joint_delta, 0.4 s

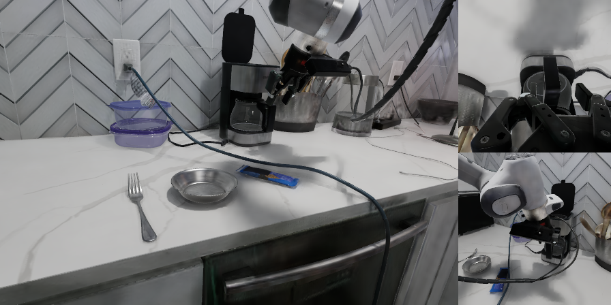R joints -5 9 -18 -114 26 147 -44, 655 -238 154, 47 1 -88, -4 100 -1, 55. Camera 49 325 262, 79 -53 -32, -54 -84 6

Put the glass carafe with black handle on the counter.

R499535505514526516483499
